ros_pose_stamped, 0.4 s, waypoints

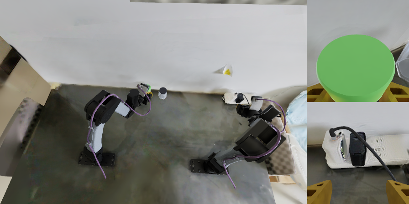R 349 -536 103, 84 -4 -54, -6 -100 -1, 56. L 446 67 44, 82 -45 -35, -48 -88 1, 42. Camera -112 -8 930, 48 3 -88, 7 -100 0
right_pose: {position: {x: 0.3489, y: -0.5355, z: 0.1028}, orientation: {x: 0.876, y: -0.026, z: 0.482, w: 0.010}}
right_gripper: {position: 0.0563}
left_pose: {position: {x: 0.4456, y: 0.0669, z: 0.0445}, orientation: {x: 0.798, y: -0.201, z: 0.549, w: 0.144}}
left_gripper: {position: 0.0416}

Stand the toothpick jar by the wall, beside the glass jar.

right_pose: {position: {x: 0.3513, y: -0.5342, z: 0.1011}, orientation: {x: 0.876, y: -0.022, z: 0.482, w: 0.008}}
right_gripper: {position: 0.0540}
left_pose: {position: {x: 0.4457, y: 0.0670, z: 0.0444}, orientation: {x: 0.800, y: -0.206, z: 0.545, w: 0.144}}
left_gripper: {position: 0.0408}
